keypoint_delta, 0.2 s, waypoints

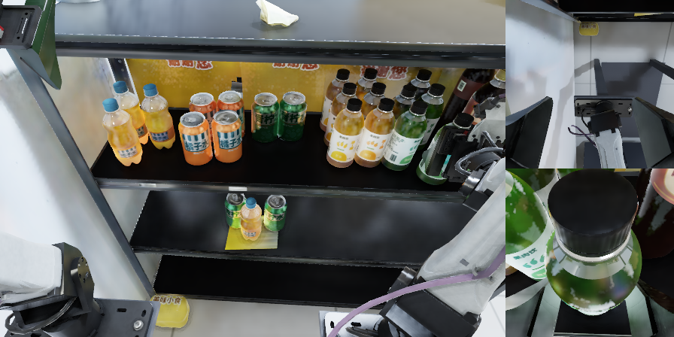R 401 429 469, 6 25 97, 100 3 -7, 61. L -291 182 346, 2 89 46, 100 0 -5, 87. Camera 790, 0 71 71, 100 0 0

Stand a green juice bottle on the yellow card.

R492476481542500497460498502 L500500500
